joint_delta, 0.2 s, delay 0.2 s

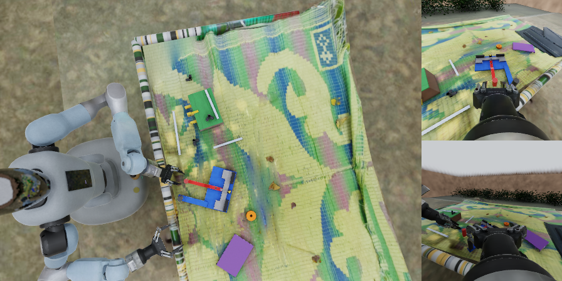R joints -96 61 73 134 40 -33 -24, 418 -336 236, 93 25 -27, 27 -96 2, 104. L joints 2 -65 39 -116 -111 41 -73, 471 -96 128, 54 -38 -75, -55 -84 4, 50. Camera 634 -57 1429, 2 9 -100, 97 -22 0

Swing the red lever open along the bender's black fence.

L467488537517483473508499
